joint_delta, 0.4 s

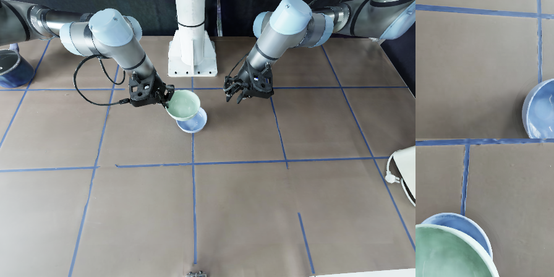R joints 34 -59 107 -85 118 67, 410 -103 153, 0 24 -97, 6 -97 -24, 3. L joints -38 -117 -112 -96 -122 -68, 413 152 185, 0 -25 -97, -2 -97 25, 38. Camera 807 8 706, -41 7 -91, 6 100 5

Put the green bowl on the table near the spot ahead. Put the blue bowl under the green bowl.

R489537492486489557497 L500500500500500500499
